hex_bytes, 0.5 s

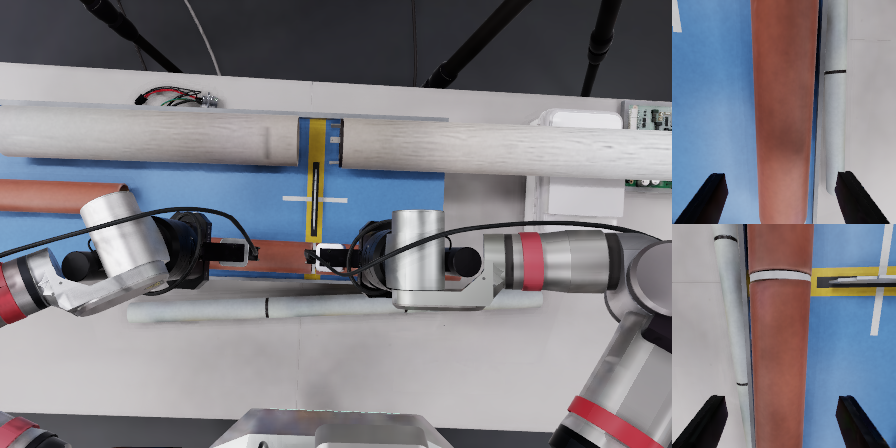R 81 867 -72, -15 99 -7, 4 8 100, 77. L -206 870 -59, 15 98 -9, -3 -9 -100, 77. Camera 1095, 2 100 -2, 100 -2 0

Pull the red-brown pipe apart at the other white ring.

7CD7FA7F880080080017C84381380A800800800174
